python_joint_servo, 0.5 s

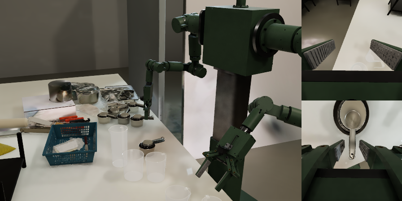R joints 81 -84 89 110 3 -98 -134, 249 -525 69, 4 -4 -100, -68 -73 0, 41. L joints -82 -66 122 -126 16 70 -43, 584 421 239, 74 2 -68, 1 -100 -1, 85. Torso joints 368. Base. Camera 1214 1091 862, -49 -80 -34, -85 52 0
right.servo_j([1.405, -1.473, 1.546, 1.913, 0.054, -1.703, -2.345])
right.gripper.move(0.041)
left.servo_j([-1.429, -1.159, 2.137, -2.198, 0.285, 1.215, -0.749])
left.gripper.move(0.085)
torso.move(0.368)
base.move(0.000, 0.000, 0.000)

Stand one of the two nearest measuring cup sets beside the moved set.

right.servo_j([1.402, -1.477, 1.546, 1.884, 0.050, -1.670, -2.348])
right.gripper.move(0.042)
